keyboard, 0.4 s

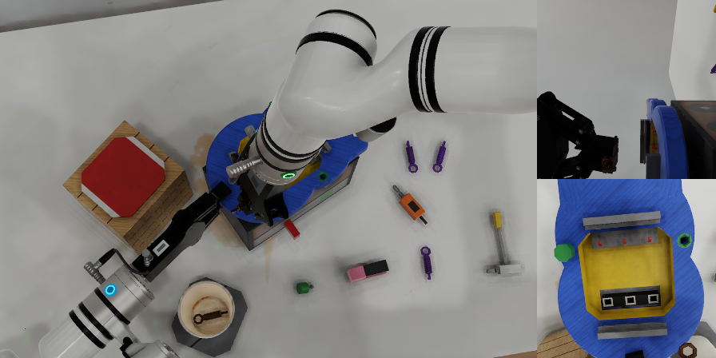R -21 828 221, -21 98 -6, 47 5 -88, 8. L -59 886 244, 70 0 72, 0 100 -1, 18. Camera 1037, 0 96 29, 100 0 0

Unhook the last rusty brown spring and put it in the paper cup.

R> a35 f58 s76 k2 e3 j1 x8 L> x18
